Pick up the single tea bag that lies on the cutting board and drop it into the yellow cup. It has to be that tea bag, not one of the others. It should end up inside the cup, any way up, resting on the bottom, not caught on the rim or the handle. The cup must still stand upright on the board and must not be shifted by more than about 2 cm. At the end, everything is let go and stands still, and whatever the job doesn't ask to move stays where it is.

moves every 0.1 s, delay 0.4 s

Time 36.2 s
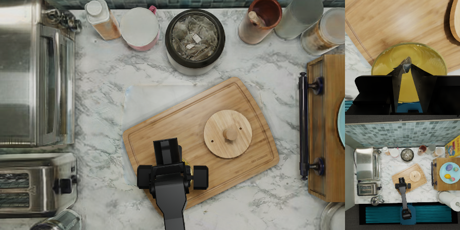C587 R497731216500600497600500501015

R500500500500500500514
R500500500500500500514
R500500500500500500513
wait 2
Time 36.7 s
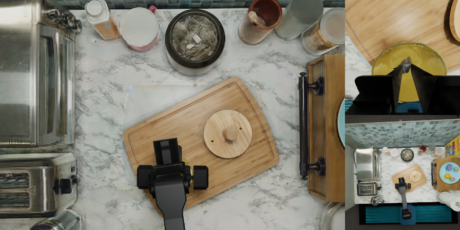C587 R497731216500600497600500501015

hold
hold
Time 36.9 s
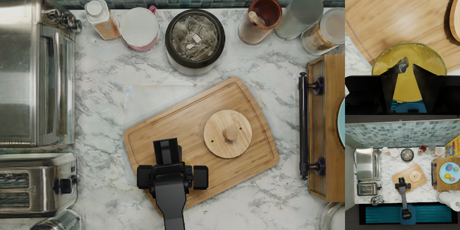C587 R497731216500600497600500501029

R500489499
R500478498
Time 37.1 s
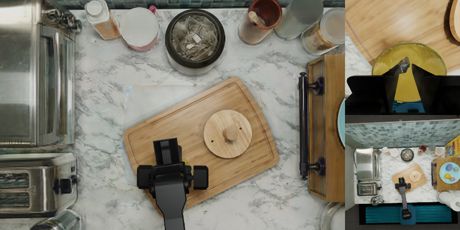C587 R497731216500600497600500501027

R501463494
R502454490
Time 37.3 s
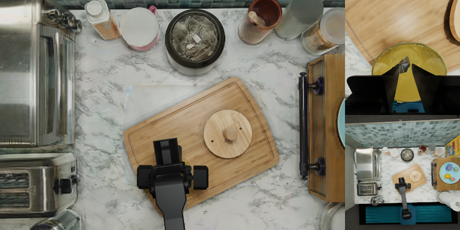C587 R497731216500600497600500501027

R503455483502500501540
R503460480504500501540
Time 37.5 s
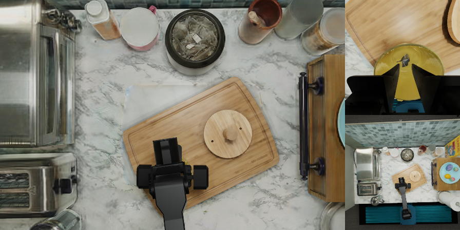C587 R496728216500600498600500501027

R502479487503500500528
R501494496501500500506
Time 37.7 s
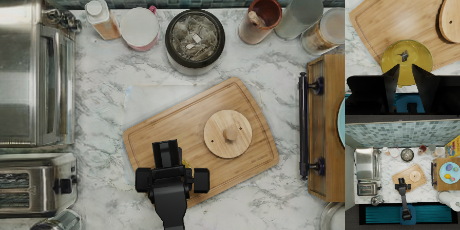C587 R497720215500600498600500501027

hold
hold
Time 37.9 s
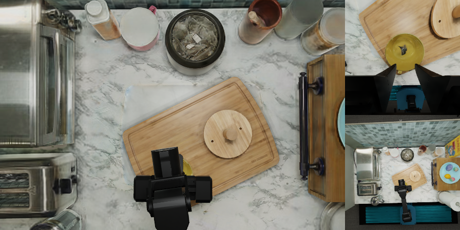C587 R497711211499600499600501501052

hold
hold
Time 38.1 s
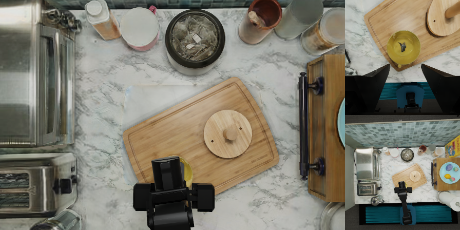C587 R498707209499600501600501501070

hold
hold
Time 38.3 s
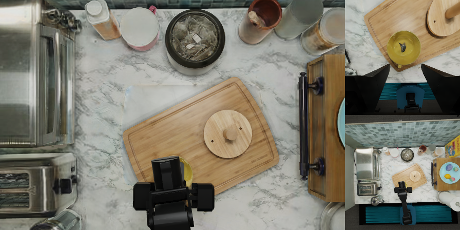C587 R498707209499600501600501501070

hold
hold
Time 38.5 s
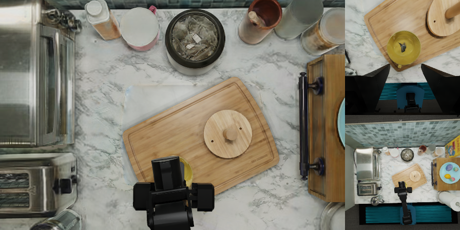C587 R498707209499600501600501501070

hold
hold
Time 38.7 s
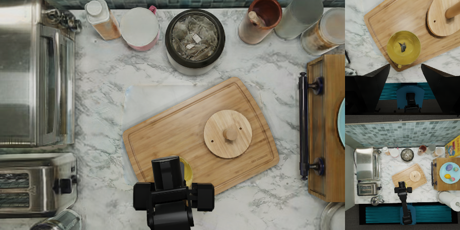C587 R498707209499600501600501501070

hold
hold
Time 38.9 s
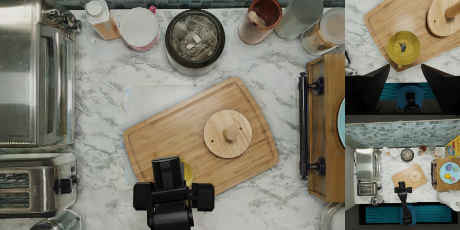C587 R498707209499600501600501501070

hold
hold
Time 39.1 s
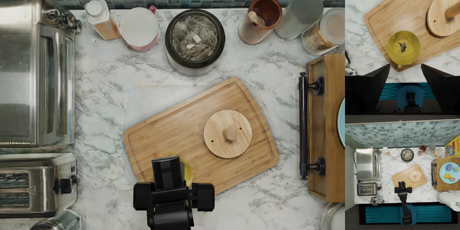C587 R498707209499600501600501501070

done
